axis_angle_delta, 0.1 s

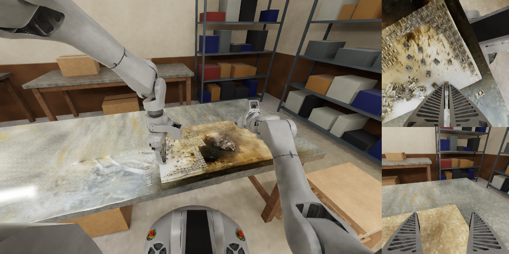R 519 -248 112, 91 -2 -42, -1 -100 2, 119. L 259 153 41, 0 0 -100, -98 19 0, 9. Base. Camera -235 24 547, 84 0 -55, 0 -100 0

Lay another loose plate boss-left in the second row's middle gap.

right position: 0.0 0.0 0.0
left position: 0.0 0.0 0.6; rotation: 0.50 -0.12 -0.85 0.2; gripper: 0.6
base: 0.0 0.0 0.0
